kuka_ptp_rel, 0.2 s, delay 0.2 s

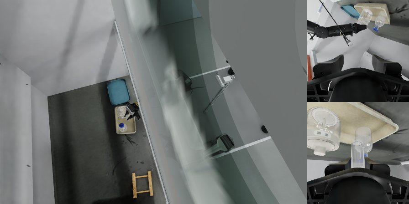R joints 19 121 -110 0 32 1, 572 -103 125, 76 25 -60, -31 95 1, 26. L joints 8 98 -83 -82 67 66, 428 148 248, 48 -86 -20, 72 51 -47, 66. Camera 522 328 1325, -13 -37 -92, -94 33 0

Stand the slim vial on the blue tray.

R: PTP_REL {A1 -4.87, A2 0.38, A3 -0.48, A4 0.34, A5 0.25, A6 -0.49}
R: GRIP(21.1)
L: GRIP(65.6)
